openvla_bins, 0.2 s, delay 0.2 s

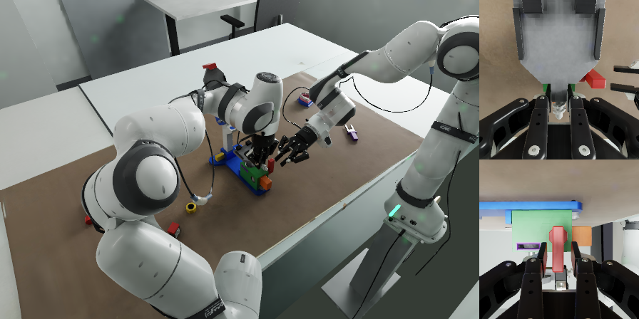R 154 5 1113, -74 66 -13, 60 56 -57, 31. L 73 16 1033, -1 69 73, 80 -43 42, 21. Camera 868, 0 -71 -70

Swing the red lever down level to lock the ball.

128 128 128 128 128 128 89 128 129 129 128 128 128 0
